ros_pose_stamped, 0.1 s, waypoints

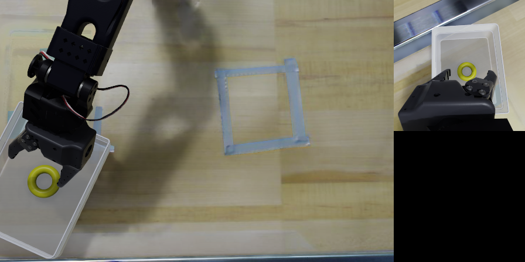R 281 -129 65, 49 -23 -84, -44 -90 -1, 55. Camera 369 42 810, -19 -1 -98, -3 100 -1
pose: {position: {x: 0.2807, y: -0.1294, z: 0.0653}, orientation: {x: 0.934, y: -0.216, z: 0.278, w: 0.058}}
gripper: {position: 0.0545}

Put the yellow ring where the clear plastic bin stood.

pose: {position: {x: 0.2783, y: -0.1282, z: 0.0437}, orientation: {x: 0.932, y: -0.215, z: 0.285, w: 0.059}}
gripper: {position: 0.0554}
